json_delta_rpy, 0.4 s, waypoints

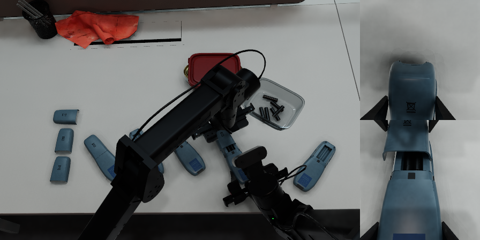R 288 -77 13, 71 36 -60, 46 -89 1, 53. L 379 -25 39, 0 0 -100, 46 -89 0, 42. Camera 13 8 882, 43 9 -90, 5 -100 -8

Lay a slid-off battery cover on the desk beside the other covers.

{"right": {"position": {"x": 0.6, "y": 0.9, "z": 2.0}, "rotation": {"roll": 0.3, "pitch": 0.0, "yaw": 0.4}, "grip": 0.14}, "left": {"position": {"x": -5.3, "y": 150.2, "z": 28.2}, "rotation": {"roll": 0.0, "pitch": 0.3, "yaw": 0.8}, "grip": 0.00}}
